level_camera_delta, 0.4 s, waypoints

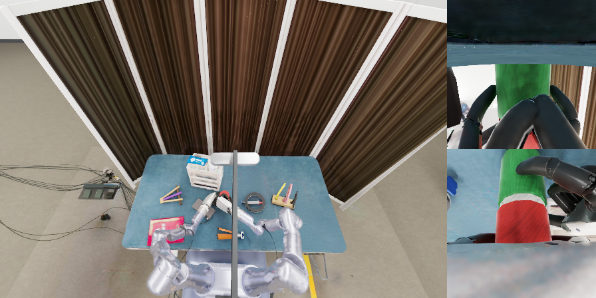R 9 1164 515, 10 71 69, -99 -1 16, 61, tips -17 89 125, -32 135 145, -31 74 86, -43 74 67, -58 71 57. L -1 1239 516, 98 18 -2, 2 0 100, 63, tips 24 87 129, 45 136 145, 34 77 77, 47 83 63, 62 81 51. Camera 1289, 0 79 62, 100 0 0

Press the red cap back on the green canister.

R501500500501484500454t500499501i500499500 L499500501500499500455
